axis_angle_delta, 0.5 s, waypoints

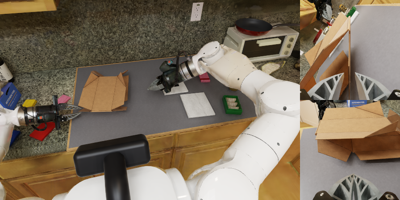R 513 -161 182, 20 81 -55, 97 -23 0, 0. L 506 164 117, 16 -96 -24, -60 10 -80, 16. Camera -118 -31 735, 71 -14 -69, -19 -98 0

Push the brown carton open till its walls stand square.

right position: 0.0 0.0 0.0; rotation: 0.95 -0.09 0.28 0.1
left position: 0.0 -7.5 -0.7; rotation: -0.61 0.07 -0.79 5.0; gripper: 1.5
